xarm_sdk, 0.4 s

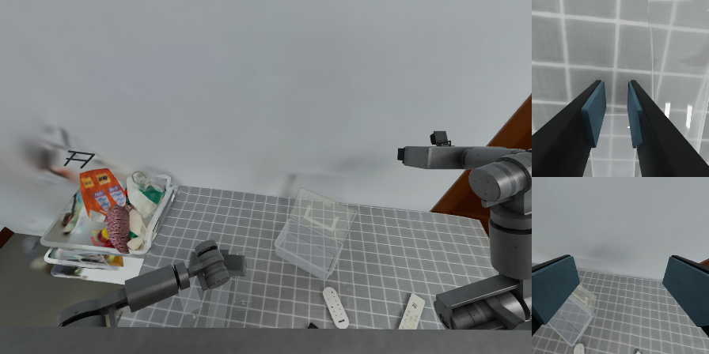R 543 -387 413, 76 2 -65, 2 -100 -1, 82. L 393 132 19, 19 -2 -98, -7 -100 1, 21. Base. Camera 73 -2 852, 66 0 -75, 1 -100 0
right.set_servo_cartesian([542.6, -387.5, 413.4, -179.3, -49.7, 0.4])
right.set_gripper_position(850)
left.set_servo_cartesian([393.0, 132.2, 19.3, 179.5, -10.7, -3.6])
left.set_gripper_position(215)
base.move(0.0, 0.0, 0.0)

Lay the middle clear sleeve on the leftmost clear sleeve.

right.set_servo_cartesian([542.6, -387.5, 413.1, -179.2, -49.7, 0.4])
left.set_servo_cartesian([381.7, 138.4, 37.1, 180.1, -10.5, -3.4])
left.set_gripper_position(250)
base.move(-0.2, -0.1, 0.0)
